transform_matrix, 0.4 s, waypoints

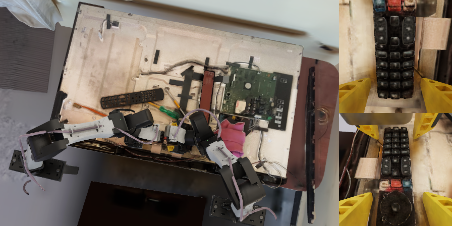R 221 -89 26, -8 74 -67, 100 9 -1, 66. L 210 27 24, 1 -29 -96, -100 -8 1, 65. Camera 57 -118 1471, 18 4 -98, 22 -98 0
right matrix: -0.052 0.996 -0.076 0.221 0.664 0.092 0.742 -0.089 0.746 -0.012 -0.666 0.026; gripper: 0.066
left matrix: 0.075 -0.997 0.012 0.210 -0.954 -0.075 -0.291 0.027 0.291 0.010 -0.957 0.024; gripper: 0.065

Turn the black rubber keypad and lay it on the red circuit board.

right matrix: -0.044 0.996 -0.074 0.220 0.669 0.085 0.739 -0.091 0.742 -0.017 -0.670 0.024; gripper: 0.065
left matrix: 0.075 -0.997 0.012 0.210 -0.954 -0.075 -0.291 0.028 0.291 0.011 -0.957 0.023; gripper: 0.064
